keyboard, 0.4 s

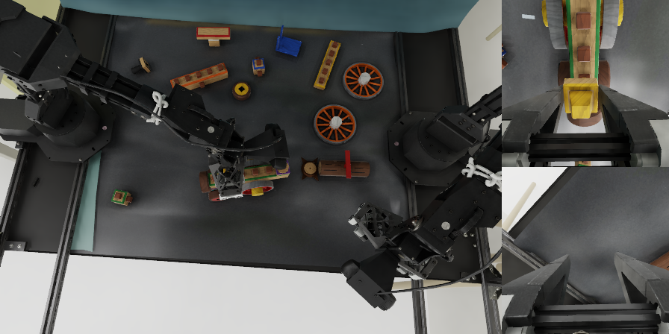R 255 650 30, 0 100 0, -73 0 69, 43. L -43 684 185, 1 100 0, 14 0 -99, 30. Camera 811, 1 96 27, 100 -1 0

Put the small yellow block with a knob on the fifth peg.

L> a1 f6 s2 x30
